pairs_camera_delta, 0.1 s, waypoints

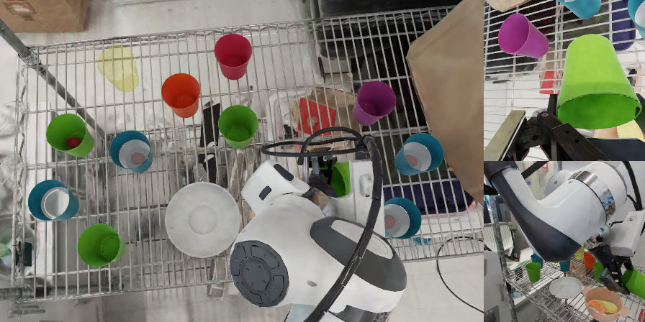R 153 36 740, 40 -22 89, 12 97 19, 74. Camera 855, 0 -26 -97

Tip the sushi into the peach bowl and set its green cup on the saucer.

position x=-47 y=+8 z=-34 rotation rx=+0.2 ry=-11.0 rz=+9.1 grip=-40
